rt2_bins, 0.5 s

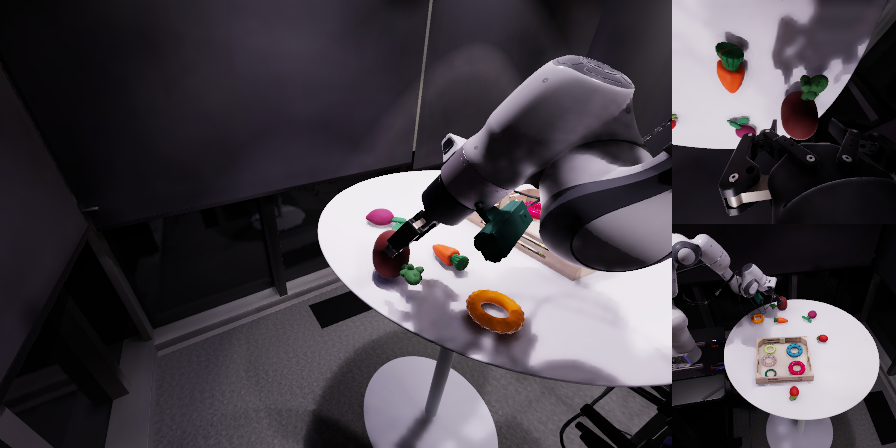R 602 257 87, 52 15 -84, -28 96 0, 88. Camera 275 565 378, 77 -40 -49, -47 -88 -3

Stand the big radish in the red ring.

0 139 131 109 128 128 128 1
